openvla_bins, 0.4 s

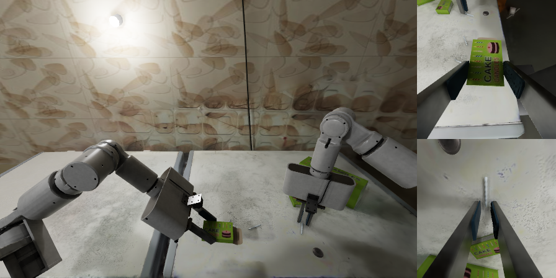R 303 256 571, 0 90 44, -89 -20 41, 15. L 6 237 476, 70 66 27, -5 43 -90, 51. Base. Camera 504, -1 -90 -44

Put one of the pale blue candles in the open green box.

128 131 129 128 128 128 40 128 128 128 128 128 128 132 128 128 128
